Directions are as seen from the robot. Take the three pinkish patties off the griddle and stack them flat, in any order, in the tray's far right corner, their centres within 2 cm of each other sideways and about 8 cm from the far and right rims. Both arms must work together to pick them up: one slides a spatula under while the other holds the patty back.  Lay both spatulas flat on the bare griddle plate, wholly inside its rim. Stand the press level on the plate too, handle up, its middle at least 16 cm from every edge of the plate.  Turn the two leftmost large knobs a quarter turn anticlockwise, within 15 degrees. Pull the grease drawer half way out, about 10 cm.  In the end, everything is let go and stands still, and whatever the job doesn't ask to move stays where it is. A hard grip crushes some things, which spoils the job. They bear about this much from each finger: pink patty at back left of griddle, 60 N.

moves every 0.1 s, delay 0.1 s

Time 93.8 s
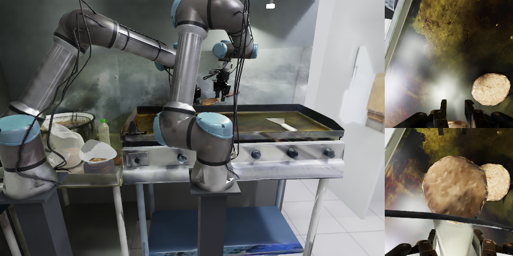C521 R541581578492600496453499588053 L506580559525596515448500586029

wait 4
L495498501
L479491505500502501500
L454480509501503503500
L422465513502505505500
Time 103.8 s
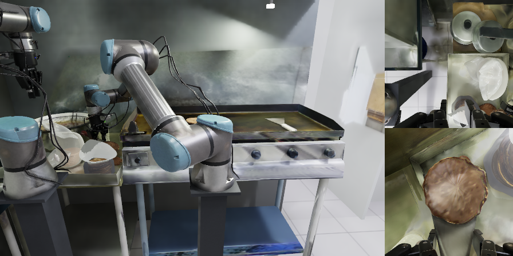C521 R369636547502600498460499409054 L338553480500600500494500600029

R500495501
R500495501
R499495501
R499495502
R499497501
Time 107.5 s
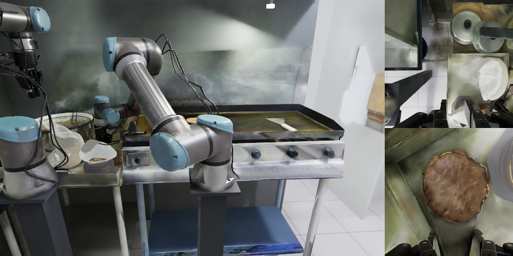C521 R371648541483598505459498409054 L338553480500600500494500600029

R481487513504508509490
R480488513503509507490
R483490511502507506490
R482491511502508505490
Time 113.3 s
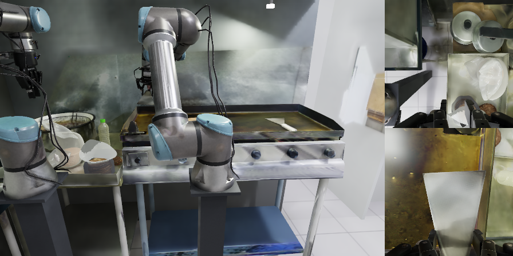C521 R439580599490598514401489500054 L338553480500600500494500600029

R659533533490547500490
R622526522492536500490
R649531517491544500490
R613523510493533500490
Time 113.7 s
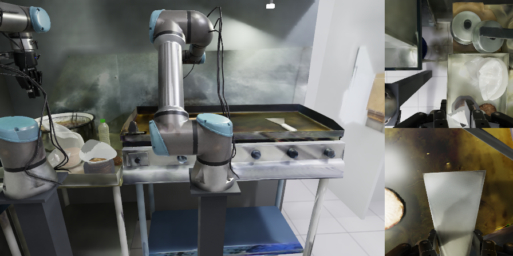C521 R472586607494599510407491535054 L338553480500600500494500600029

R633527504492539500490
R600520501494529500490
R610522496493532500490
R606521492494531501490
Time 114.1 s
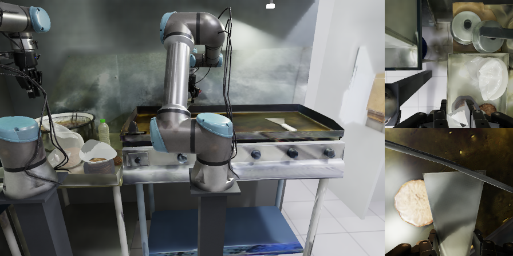C521 R498591608496600506419493558054 L338553480500600500494500600029

R591518491495527501490
R566514492496520500490
R540509494497512500490
R521505496498507500490
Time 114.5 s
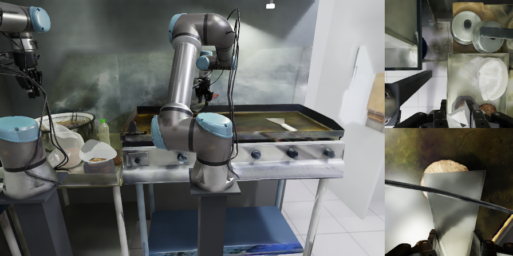C521 R521596606497600503435496576054 L338553480500600500494500600029

R510503498499503500490
R505502499
R503501499
hold
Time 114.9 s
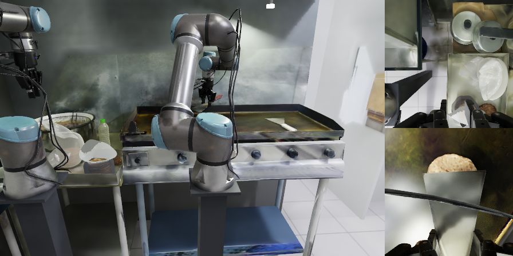C521 R523596606497600502437496577054 L338553480500600500494500600029

hold
hold
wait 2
R517512508499506500490
R552536520497517500490
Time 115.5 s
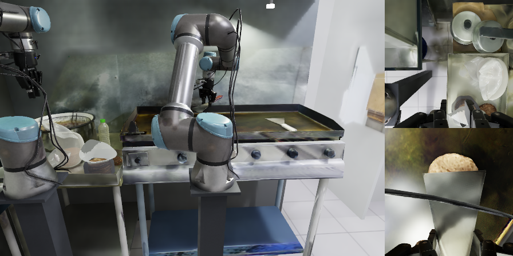C521 R524597605497600502437497578054 L338553480500600500494500600029

R571548526496523500490
R564542523496520500490
R546531516497515500490
R527518509499508500490
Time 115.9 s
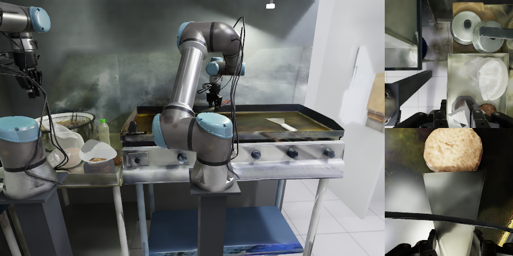C521 R538607611497600499450499587054 L338553480500600500494500600029

R513508505500504500490
R507503503
R503501502
R502500502
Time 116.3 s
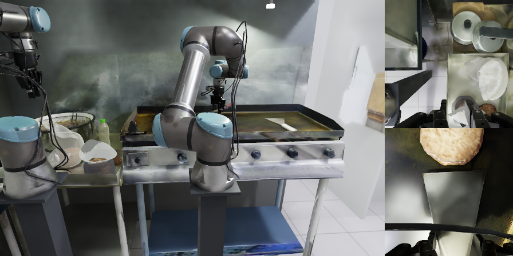C521 R541609612497600499453500588054 L338553480500600500494500600029

R500499501
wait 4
L501499504
L506496515501499499500
L514493533502497499500
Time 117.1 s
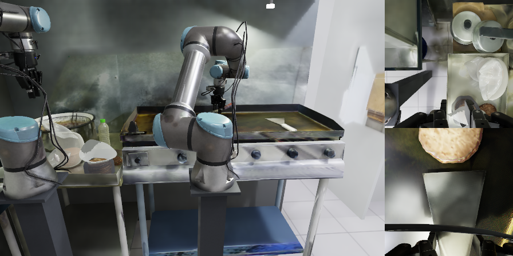C521 R542609612497600499453499588054 L338553480500600500494500600029

L525489556503495499500
L538488580504493498500
L554489602504491497500
L571492621505490496500
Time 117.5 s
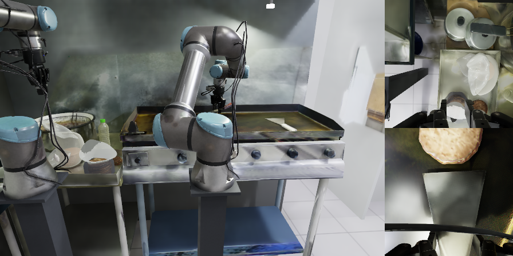C521 R541609612497600499453499588054 L343551491501600502491498600029

L560496598504492497500
L575502608504491496500
L593510616505490495500
L578510594504491496500
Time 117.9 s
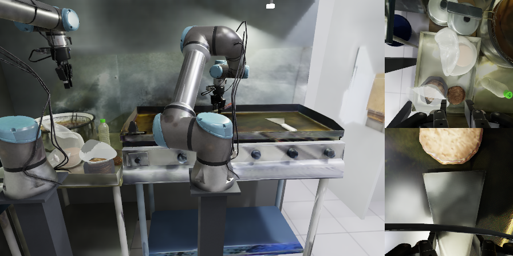C521 R541609612497600499453499588054 L359550517503600506483495598029

L599520605504490494500
L576517576503492496500
L600528588503491494500
L578523566502493496500
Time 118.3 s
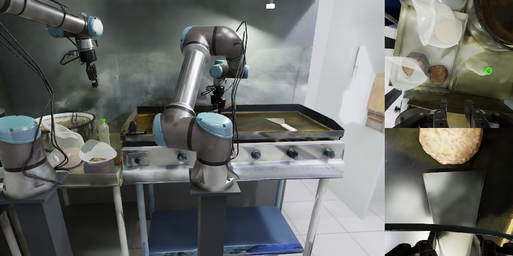C521 R541609612497600499453499588054 L382554543507599510474492596029

L605536578502492494500
L582530558502494495500
L610545567502492494500
L586536550501493495500
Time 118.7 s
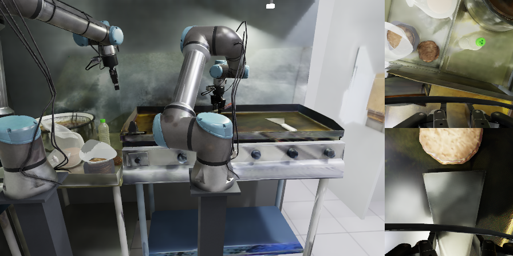C521 R541609612497600499453499588054 L401560558510599512469492595029

L612552556501492493500
L587541541501494495500
L611557544501492493500
L586545532500494495500
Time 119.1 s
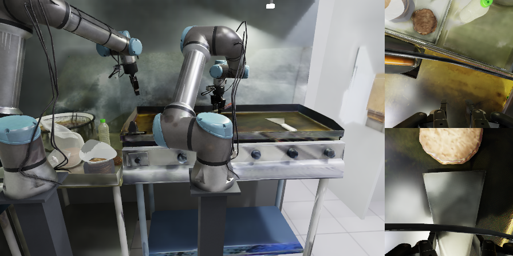C521 R541609612497600499453499588054 L427572572514598514462493592029

L607560532500493494500
L620572528499492493500
L599560521500493494500
L606568516499493493500
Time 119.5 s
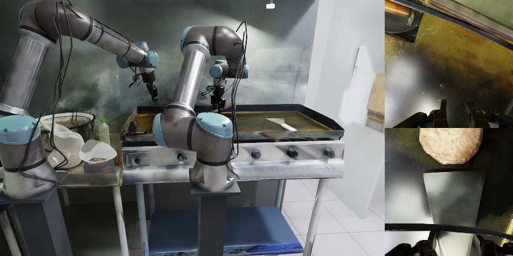C521 R541609612497600499453499588054 L449584579518597514457495590029

L604570510499493493500
L601571505499494493500
L590565501499494494500
L569551498499496496500
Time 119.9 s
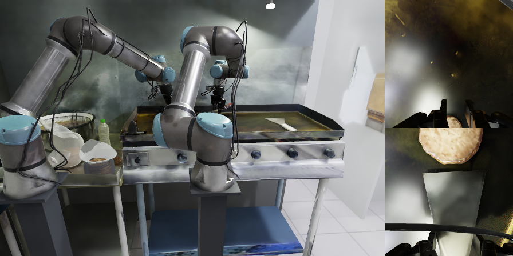C521 R541609612497600499453499588054 L474600582522596515451498587029

L545535498499497497500
L526521498
L514511499
L507506499
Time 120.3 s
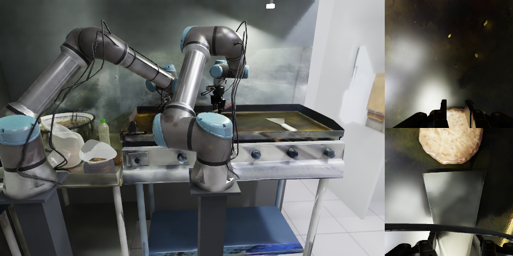C521 R541609612497600499453499588054 L487610582525596515449500586029

L504503500
L502502500
hold
hold
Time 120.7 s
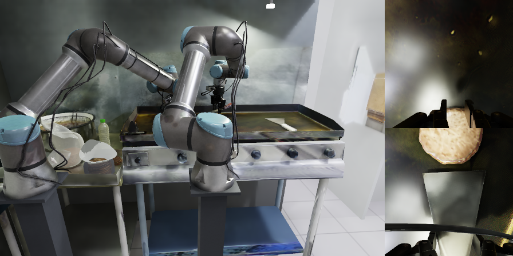C521 R541609612497600499453499588054 L488611582525596515449500586029

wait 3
R500506499 L500504500
R500512499500501499490 L501509501
R500515498 L502511501
R499516498 L501511501
R498514498 L501509501
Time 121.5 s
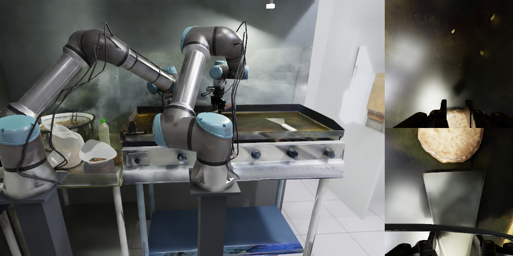C521 R542611612497600499454499589054 L489613582525596515449500586029

R497512498 L501508500
R497511498 L500507500
R492508495 L500505500
R488506492 L500503500
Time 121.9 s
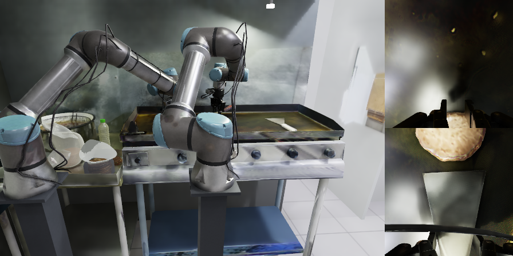C521 R541614612498600499454499589054 L489614582525596515449500586029

R483504489 L499502500
R480501488
R479499487
R478499487
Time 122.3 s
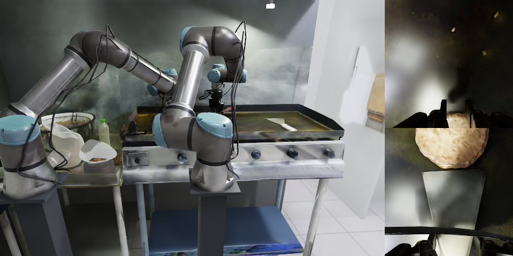C521 R538615609497600499454500589054 L489615582525596515449500586029

R478499487
R483499490
R483499490
R482499490
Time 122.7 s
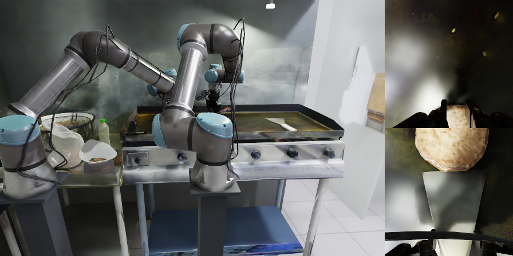C521 R533615606497600499454500589054 L489615582525596515449500586029

R480499489
R479499488
R478499487
R478499487
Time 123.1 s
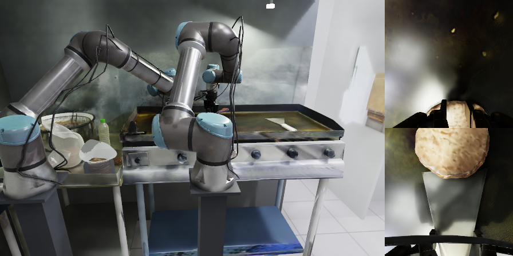C521 R529615604498600499454500589054 L489615582525596515449500586029

R477499486
R482499489
R482499489
R482499489
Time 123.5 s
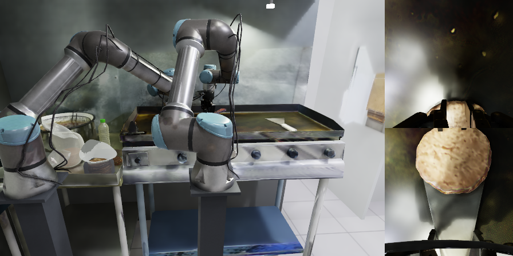C521 R524615601498600499454500589054 L489615582525596515449500586029

R481499489
R479499488
R478499487
R478499487
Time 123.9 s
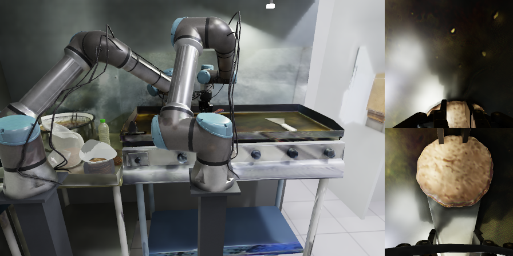C521 R520615598498600499454500589054 L489615582525596515449500586029

R477499487
R482498490
R487498493
R492499496
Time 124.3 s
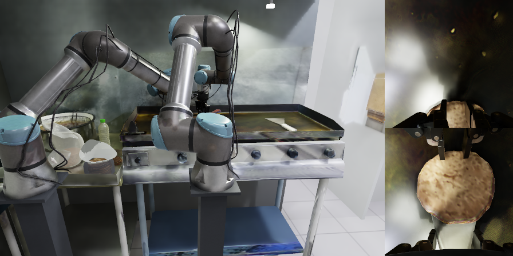C521 R515615596498600499454500589054 L489615582525596515449500586029

R497476499 L496477497
R501454501500500501490 L492454494
R504433502499500502490 L488431492
R506418504 L485414491
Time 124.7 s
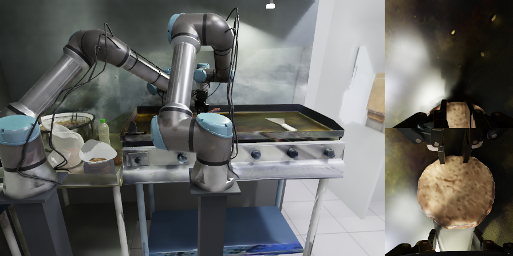C521 R514611595497600499454500589054 L488611581525596515449500586029

R506434503 L488430493
R506430503499499502490 L487426492
R506428503 L486423491
R505442503 L490438493
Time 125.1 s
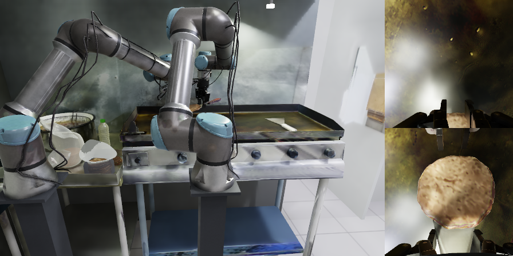C521 R515594596496600498454500589054 L485594579525596515449500586029

R504457502 L492453495
R503474501 L496471497
R502486500 L498484499
R501493500 L499491500
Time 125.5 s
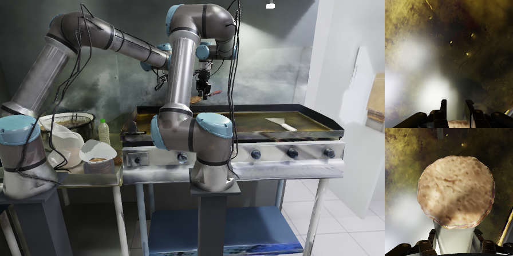C521 R516582596495600498453500589054 L482582578525596515449500586029

R501497500 L500494500
L500496501
L501497500
hold
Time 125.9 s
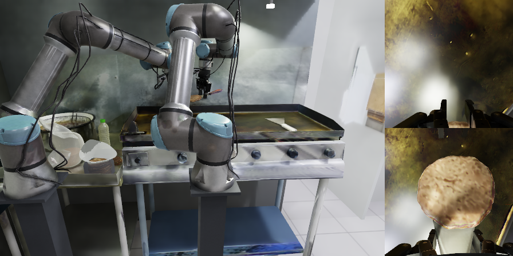C521 R516581596495600498453500588054 L482580578525596515449500586029

R500502500
R500502500
R500502500
R500502500
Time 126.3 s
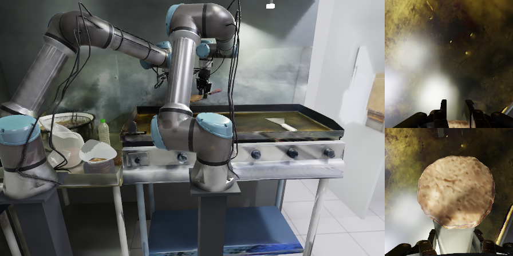C521 R517581597495600498453499588054 L482580578525596515449500586029

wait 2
L494498500
L476490500500502502500
L449476498501503504500
L415461493501505506500
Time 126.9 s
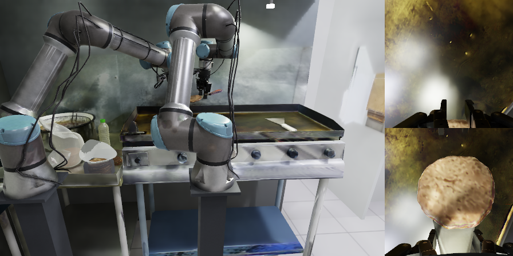C521 R517581597495600498453500588054 L481579578525596515449500586029

L381447485502508508500
L398455486501507506500
L375449474501508508500
L406463478500506506500
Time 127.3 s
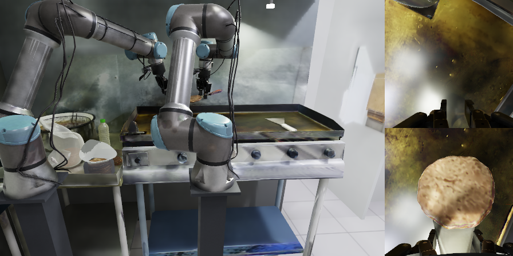C521 R517581596495600498453500588054 L455567575520597515454496589029

L380456463500508508500
L407467469500506506500
L378461451500509507500
L405471459500507506500
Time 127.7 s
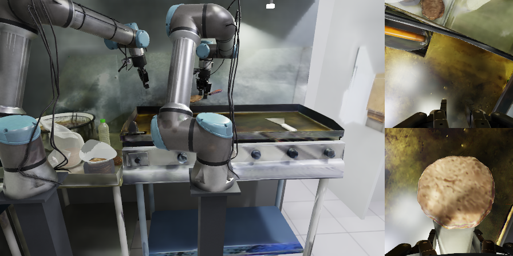C521 R517581597495600498453500588054 L430557568516598514460493591029

L377467437499509507500
L405476449499507506500
L381475425498510507500
L409482439498508506500
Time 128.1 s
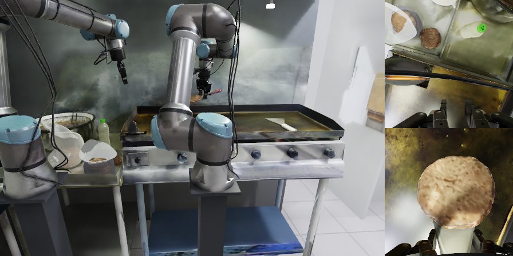C521 R517581597495600498453500588054 L407551557512598513466492594029

L389483415497510507500
L415489432497508505500
L399492408496510506500
L424496428497507505500
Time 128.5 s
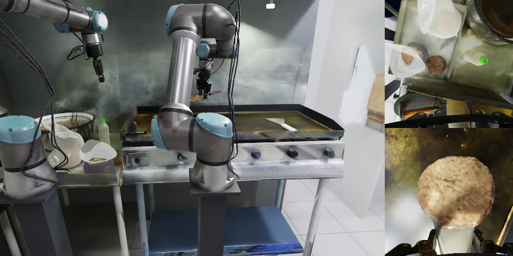C521 R517581597495600498453500588054 L383546540508599510473492596029

L413500405496509505500
L409507389495511506500
L427507407496509504500
L428513398495510504500
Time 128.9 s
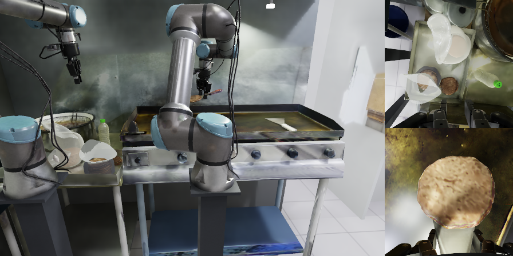C521 R517581597495600498453500588054 L362546519504600507481494598029

L435518397495510504500
L441521398495510503500
L450522408495509503500
L464519428496507502500
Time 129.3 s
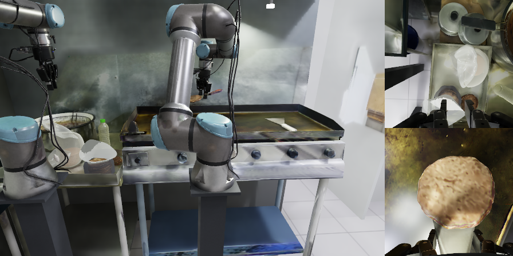C521 R517581597495600498453500588054 L346549495501600503489497599029

L477514452497504501500
L487509471498502501500
L493505485
L496503492
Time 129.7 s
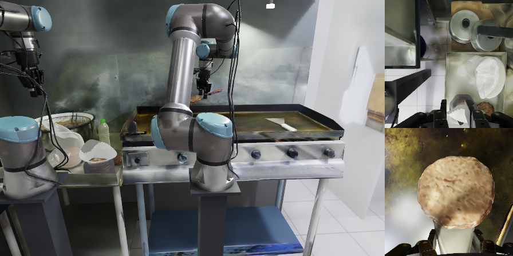C521 R517581597495600498453500588054 L339553481500600500494500600029

L498502496
L499501498
hold
hold
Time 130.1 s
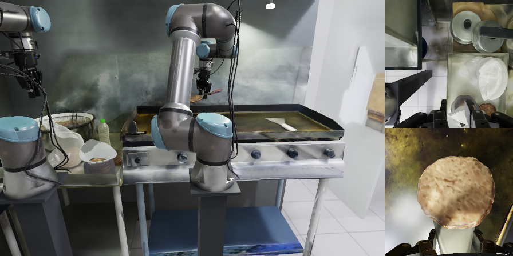C521 R517581597495600498453500588054 L338553480500600500494500600029

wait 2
R496500500500499500490
R484500501500494500490
R466500503500486500490
R444499504501477500490
R420499505501467500490
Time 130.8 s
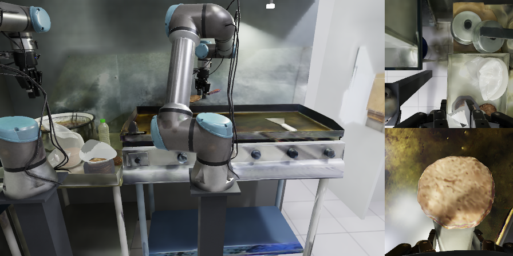C521 R513581597495600498449499586054 L338553480500600500494500600029

R397500503501457500490
R376500499502449500490
R399500497501458500490
R387500491502453500490
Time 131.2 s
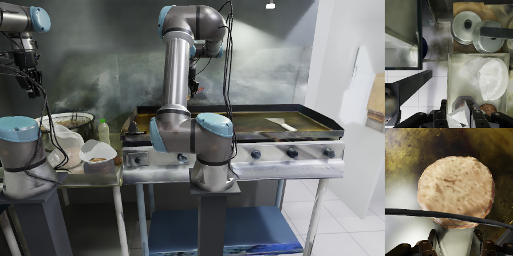C521 R491580598496600497425499566054 L338553480500600500494500600029

R374500483502448500490
R398500485502458500490
R381500476502451500490
R368500466502445500490
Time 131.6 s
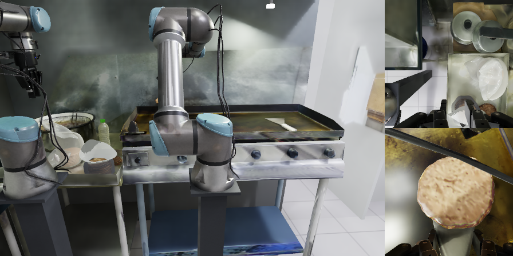C521 R461580595497600498404498528054 L338553480500600500494500600029

R393500470501455500490
R378500459501449500490
R370500448501445500490
R396500456501456500490
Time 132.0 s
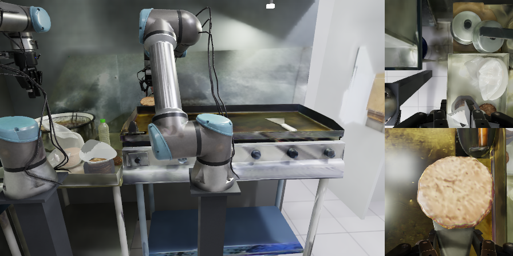C521 R435580588498600498400497491054 L338553480500600500494500600029

R387501446502451500490
R384501437502448500490
R408501448501459500490
R404501440501456500490
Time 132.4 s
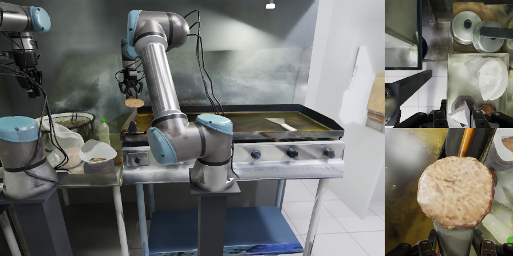C521 R408580575498600498412498452054 L338553480500600500494500600029

R407501436501456500490
R407501431501455500490
R413501432501458500490
R427501439501464500490
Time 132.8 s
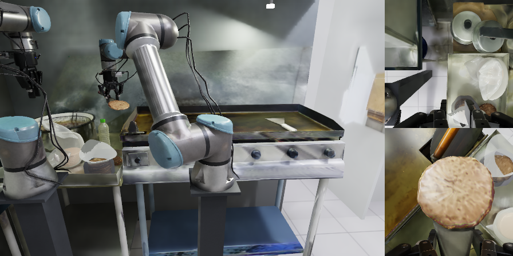C521 R385580561498600499435498424054 L338553480500600500494500600029

R446501453501473500490
R465501469501482499490
R480501482501490499490
R490501491500495499490
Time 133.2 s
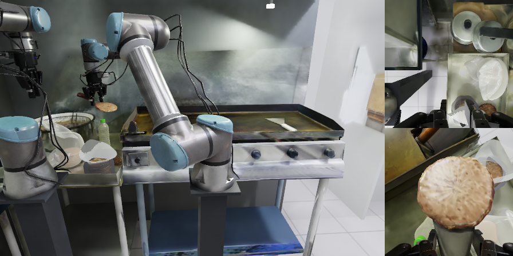C521 R371580548499600499456499410054 L338553480500600500494500600029

R495501496
R497501498
R499501499
hold
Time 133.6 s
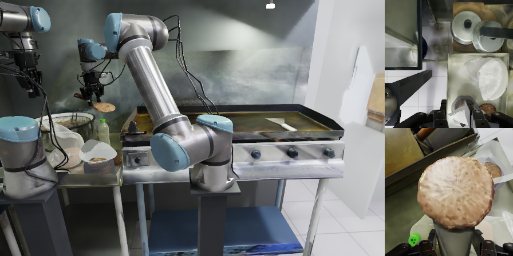C521 R369580547499600499459499409054 L338553480500600500494500600029

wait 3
R499513502
R496544505
R494587508
R495629506
